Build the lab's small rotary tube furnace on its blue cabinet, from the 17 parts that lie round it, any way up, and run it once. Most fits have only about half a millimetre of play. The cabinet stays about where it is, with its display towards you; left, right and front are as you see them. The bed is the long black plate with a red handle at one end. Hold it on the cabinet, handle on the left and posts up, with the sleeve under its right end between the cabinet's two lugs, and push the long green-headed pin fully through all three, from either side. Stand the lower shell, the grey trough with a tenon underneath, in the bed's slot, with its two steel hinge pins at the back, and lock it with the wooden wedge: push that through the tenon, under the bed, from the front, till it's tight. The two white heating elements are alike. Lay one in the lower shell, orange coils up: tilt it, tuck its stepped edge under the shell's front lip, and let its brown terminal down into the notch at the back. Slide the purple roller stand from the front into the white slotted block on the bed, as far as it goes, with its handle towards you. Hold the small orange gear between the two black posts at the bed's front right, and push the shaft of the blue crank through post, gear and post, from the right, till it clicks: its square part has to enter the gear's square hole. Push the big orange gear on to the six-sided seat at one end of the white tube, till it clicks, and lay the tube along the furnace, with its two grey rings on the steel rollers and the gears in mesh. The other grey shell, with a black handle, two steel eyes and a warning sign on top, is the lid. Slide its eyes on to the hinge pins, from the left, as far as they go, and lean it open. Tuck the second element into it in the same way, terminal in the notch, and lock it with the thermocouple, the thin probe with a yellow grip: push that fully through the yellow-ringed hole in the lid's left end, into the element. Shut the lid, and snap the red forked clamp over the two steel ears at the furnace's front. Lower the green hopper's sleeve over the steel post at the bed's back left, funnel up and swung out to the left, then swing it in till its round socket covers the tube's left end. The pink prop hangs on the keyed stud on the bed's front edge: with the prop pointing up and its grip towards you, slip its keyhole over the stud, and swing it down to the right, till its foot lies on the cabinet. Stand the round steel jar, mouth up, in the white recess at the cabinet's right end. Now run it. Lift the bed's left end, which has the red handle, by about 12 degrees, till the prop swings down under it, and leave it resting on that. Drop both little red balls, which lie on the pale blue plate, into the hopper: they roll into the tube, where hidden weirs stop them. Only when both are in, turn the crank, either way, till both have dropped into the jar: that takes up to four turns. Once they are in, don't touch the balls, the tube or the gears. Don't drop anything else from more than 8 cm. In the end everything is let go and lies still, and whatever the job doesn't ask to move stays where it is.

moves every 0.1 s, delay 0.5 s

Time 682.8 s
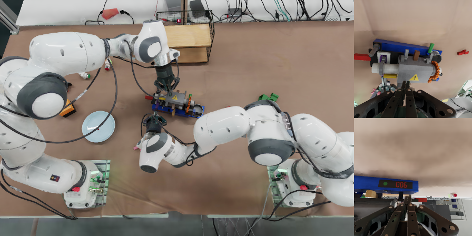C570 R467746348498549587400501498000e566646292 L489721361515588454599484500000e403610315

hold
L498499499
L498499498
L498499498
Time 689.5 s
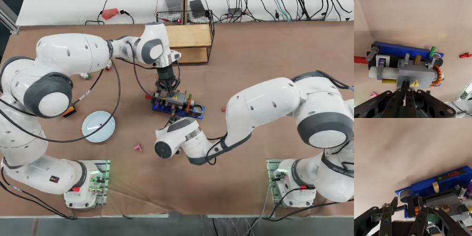C570 R509739332524580555418486556049e590616299 L489725362514588455599485500000e404612317

R554492483492518506500 L499505498
R555493481492519507500 L499505498
R552493481492518507500 L499505498
R554494485492517506500 L499505498
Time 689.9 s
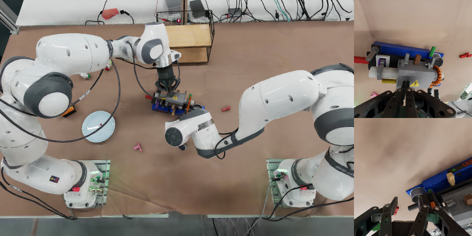C570 R520740331525587542428487569049e598609299 L489725362514588455599485500000e404612317

R555495489491517506500 L499505498
R552496490492516506500 L499505498
R546499501493514505500 L499505498
R540502511495511504500 L499505498
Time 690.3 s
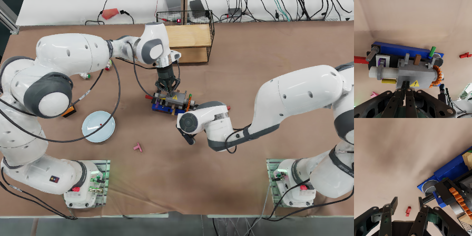C570 R533740331524592530441490580049e607603297 L489725362514588455599485500000e404612317

R535505518495510503500 L499505498
R525504512495508502500 L499505498
R520506515495508502500 L499505498
R515508516495507502500 L499505498
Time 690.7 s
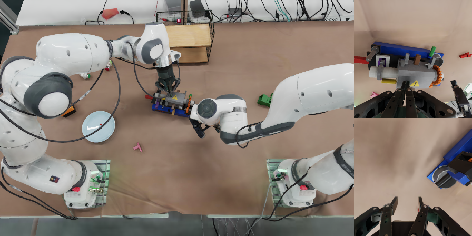C570 R547741332521596518454494589049e615598293 L489725362514588455599485500000e404612317

R513511518495507503500 L499505498
R509512514495506502500 L499505498
R505513512495505502500 L499505498
R500513509495504502500 L499505498
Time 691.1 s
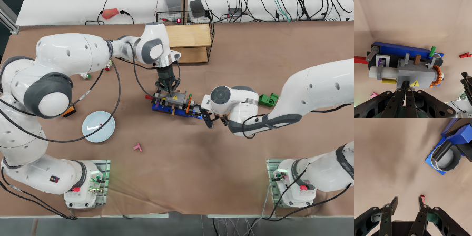C570 R557743340520597513462495592049e619597294 L489725362514588455599485500000e404612317

R497511508495504502500 L499505498
R496510507496504501500 L499505498
R495508504496503501500 L499505498
R494507502496503501500 L499505498
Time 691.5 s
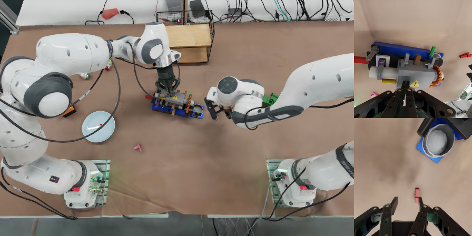C570 R563745348519598511466496594049e621598297 L489725362514588455599485500000e404612317

R494507501497502501500 L499505498
R495507502497502501500 L499505498
R495507502497502501500 L499505498
R496506502497502501500 L499505498
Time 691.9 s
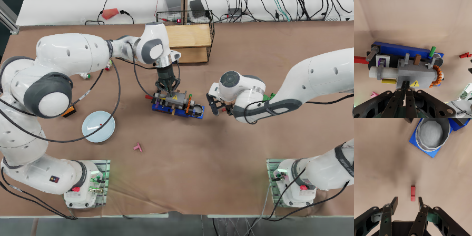C570 R565748353518598509469497595049e622599300 L489725362514588455599485500000e404612317

R495505499497502500500 L499505498
R494505497497502500500 L499505498
R493504495497502500500 L499505498
R493503493 L499505498
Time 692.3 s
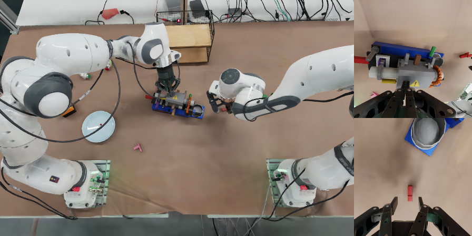C570 R566749356517598508469498595049e622600303 L489725362514588455599485500000e404612317

R494503493 L499505498
R494502493 L499505498
R494502493 L499505498
R495501493 L499505498
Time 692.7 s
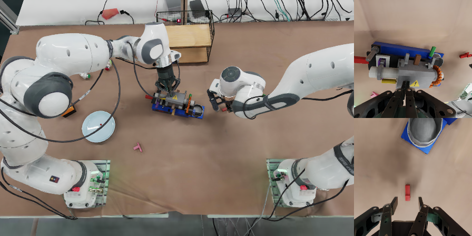C570 R566749357517598507470498595049e622601304 L489725362514588455599485500000e404612317

R496500494 L499505498
R497499495 L499505498
R499499497 L499505498
L499505498
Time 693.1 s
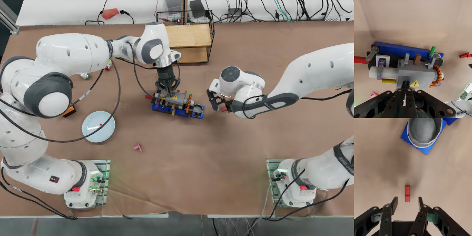C570 R566750357516598506470499596049e622602305 L489725362514588455599485500000e404612317

L499505498
R502499501 L499505498
L499505498
L499505498
